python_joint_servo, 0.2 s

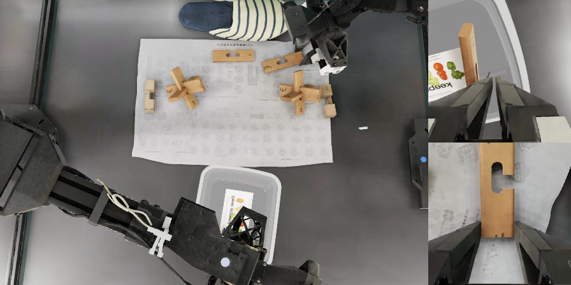R joints -47 16 29 32 40 -89, 235 -150 16, -11 36 -93, 95 31 1, 27. L joints -21 33 -24 0 83 2, -184 -1 113, 1 3 -100, -92 39 0, 2. Camera -141 14 790, 22 3 -98, 3 -100 -2
right.servo_j([-0.820, 0.273, 0.511, 0.556, 0.690, -1.545])
right.gripper.move(0.027)
left.servo_j([-0.375, 0.575, -0.411, -0.008, 1.443, 0.032])
left.gripper.move(0.002)

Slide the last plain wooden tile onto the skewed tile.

right.gripper.move(0.000)
left.servo_j([-0.380, 0.556, -0.385, -0.008, 1.419, 0.030])
left.gripper.move(0.001)
